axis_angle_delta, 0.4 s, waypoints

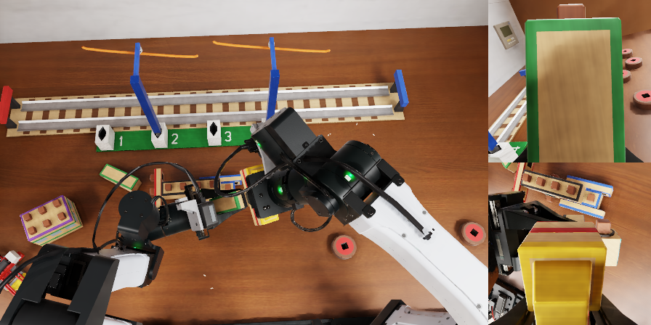R 229 -9 255, 19 39 -90, 33 -89 -31, 30. L 250 29 160, 25 -97 -3, -93 -24 -28, 31. Camera 29 22 899, 37 -1 -93, -4 -100 0

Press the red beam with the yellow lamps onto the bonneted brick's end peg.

right position: 0.1 0.2 -0.5; rotation: -0.57 0.81 0.14 0.8; gripper: 0.0
left position: -0.1 0.0 0.0; rotation: -0.10 -0.06 -0.99 0.4; gripper: 0.0
